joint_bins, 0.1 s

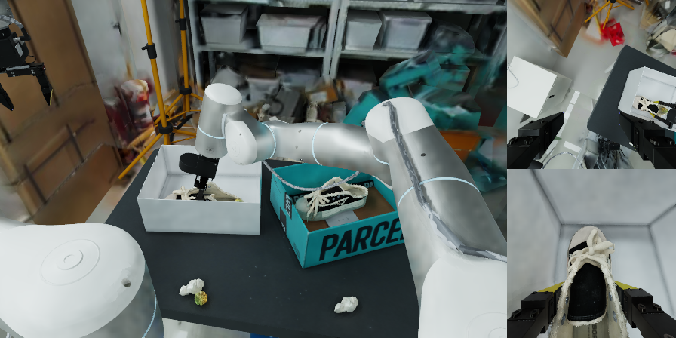R joints -110 0 -6 57 -64 32 42, 808 323 87, -4 26 -97, 99 15 0, 65. L joints 91 85 -39 61 108 -35 -89, 714 721 425, 1 -3 -100, 46 -89 3, 84. Camera 64 5 830, 77 15 -63, 19 -98 0

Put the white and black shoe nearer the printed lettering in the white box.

125 127 127 127 131 131 127 73 128 128 128 128 128 128 128 255
